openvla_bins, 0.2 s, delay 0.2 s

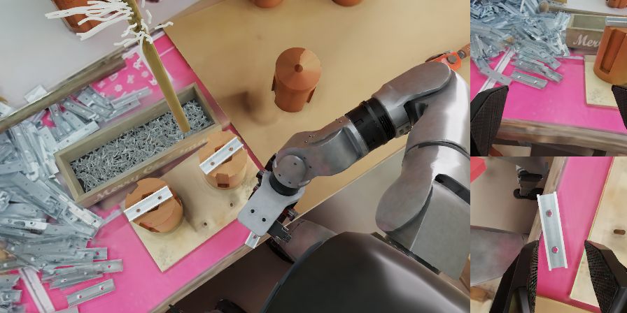R 47 103 714, -27 59 76, -79 -59 17, 35. L -117 246 587, -67 -57 48, 72 -67 21, 82. Camera 756, 0 -27 -96

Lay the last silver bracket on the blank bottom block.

128 129 128 128 128 128 110 128 128 128 128 128 128 255
